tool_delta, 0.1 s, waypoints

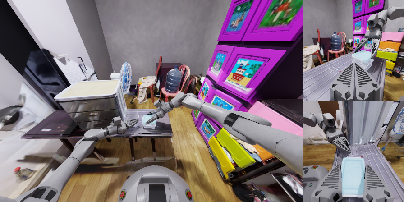R -32 566 522, -74 67 7, 10 0 100, 90. L -132 583 507, 77 22 60, 61 0 -79, 0. Base. Camera 657, 0 59 81, 100 1 0

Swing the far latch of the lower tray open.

R498499501500500502488 L496501517500499500500 B499500500
